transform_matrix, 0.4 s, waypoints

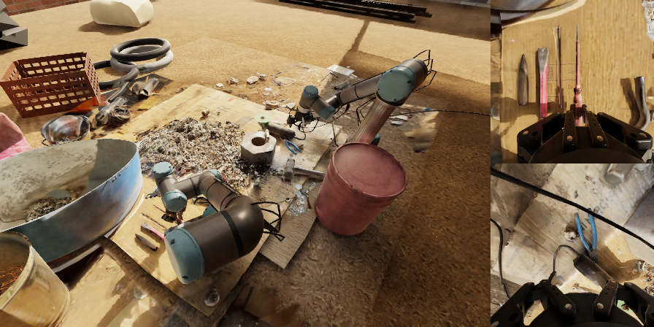R 376 -314 113, 32 -16 -93, 42 91 -1, 88. L 192 559 52, -4 -1 -100, 37 -93 0, 20. Camera -548 702 1042, 60 -41 -68, -56 -83 0
right matrix: -0.847 0.424 0.321 0.376 0.392 0.906 -0.160 -0.314 -0.359 -0.010 -0.933 0.113; gripper: 0.088
left matrix: 0.930 0.366 -0.035 0.192 0.366 -0.930 -0.015 0.559 -0.038 0.001 -0.999 0.052; gripper: 0.020

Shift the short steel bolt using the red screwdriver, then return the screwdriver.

left matrix: 0.890 0.451 -0.063 0.293 0.435 -0.882 -0.182 0.472 -0.137 0.135 -0.981 0.127; gripper: 0.000
